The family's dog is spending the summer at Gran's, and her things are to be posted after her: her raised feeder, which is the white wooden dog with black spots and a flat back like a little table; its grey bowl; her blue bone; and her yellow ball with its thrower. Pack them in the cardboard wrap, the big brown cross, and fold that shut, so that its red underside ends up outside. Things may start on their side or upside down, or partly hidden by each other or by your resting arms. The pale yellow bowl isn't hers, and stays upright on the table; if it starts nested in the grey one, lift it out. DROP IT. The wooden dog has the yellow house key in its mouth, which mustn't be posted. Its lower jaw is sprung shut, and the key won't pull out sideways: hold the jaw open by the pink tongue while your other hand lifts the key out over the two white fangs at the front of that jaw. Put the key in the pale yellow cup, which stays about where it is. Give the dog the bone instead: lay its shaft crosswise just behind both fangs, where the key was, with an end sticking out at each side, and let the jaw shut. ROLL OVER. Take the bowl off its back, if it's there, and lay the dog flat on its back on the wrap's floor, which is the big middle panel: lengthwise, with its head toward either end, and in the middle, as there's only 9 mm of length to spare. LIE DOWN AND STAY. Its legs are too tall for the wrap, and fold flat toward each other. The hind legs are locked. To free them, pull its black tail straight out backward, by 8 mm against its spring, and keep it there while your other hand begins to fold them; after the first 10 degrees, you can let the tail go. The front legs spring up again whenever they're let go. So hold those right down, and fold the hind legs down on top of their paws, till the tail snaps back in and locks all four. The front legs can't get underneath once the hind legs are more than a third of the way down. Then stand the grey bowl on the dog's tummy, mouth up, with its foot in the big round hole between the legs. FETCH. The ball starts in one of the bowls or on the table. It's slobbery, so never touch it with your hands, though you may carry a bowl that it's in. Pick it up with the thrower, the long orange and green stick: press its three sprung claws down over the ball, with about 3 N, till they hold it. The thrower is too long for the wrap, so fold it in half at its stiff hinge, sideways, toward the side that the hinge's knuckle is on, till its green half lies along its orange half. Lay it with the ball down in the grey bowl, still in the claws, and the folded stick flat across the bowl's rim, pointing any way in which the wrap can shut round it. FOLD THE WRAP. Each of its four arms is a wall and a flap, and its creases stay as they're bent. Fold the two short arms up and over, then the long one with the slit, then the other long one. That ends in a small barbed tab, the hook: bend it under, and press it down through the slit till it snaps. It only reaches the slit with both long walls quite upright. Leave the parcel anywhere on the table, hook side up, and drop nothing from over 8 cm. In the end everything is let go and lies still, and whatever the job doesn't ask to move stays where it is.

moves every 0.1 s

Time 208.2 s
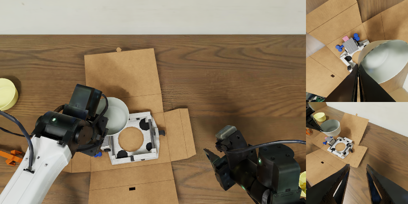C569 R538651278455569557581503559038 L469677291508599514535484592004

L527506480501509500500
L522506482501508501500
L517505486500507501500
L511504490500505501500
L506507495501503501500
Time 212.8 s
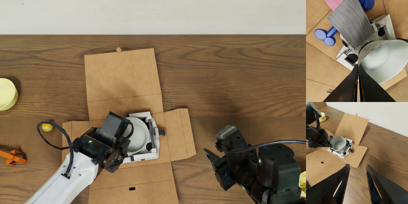C569 R538651278455569557581503559038 L480697283510599513548483586004

L498509499
L498507499
L498504500
L498503500
L498503500
L498503500
L498503500
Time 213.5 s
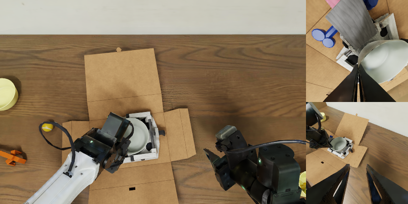C569 R538651278455569557581503559038 L480699283510599513548484586004

L499503500
hold
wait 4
L499501500499500500516
L499501500499500500516
L500500500500500500510
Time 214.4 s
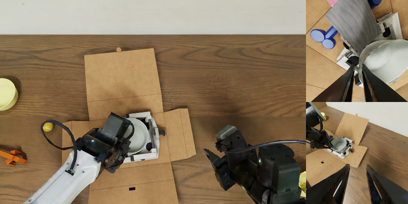C569 R538651278455569557581503559038 L480700283509599512548486586019

L501497500
L501497500
L501497500
L501497500
L500497500
L500497501
L501497500
L501497500
L500497500
L500497501
L500497500
L501497500
L501497500
L501497500
L500497501
L500497501
L502483503505500497500
L504469506510500495500
L503455507509500495500
L501451506505499497500
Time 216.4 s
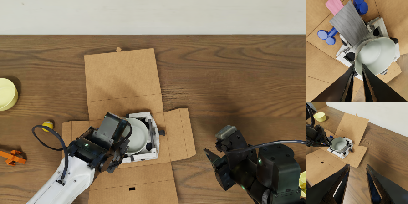C569 R538651278455569557581503559038 L480694284511598518548479585019

L487460506501499498500
L476465509501498497500
L465471506500498497500
L464475505500500496500
L465477505500501496500
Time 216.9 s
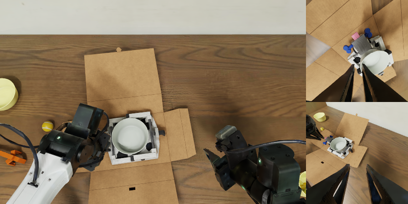C569 R538651278455569557581503559038 L468686283508599512543486589019

L465478505500502496500
L480480506502503496500
L479481506503503495500
L474481504502502495500
L464481504501501496500
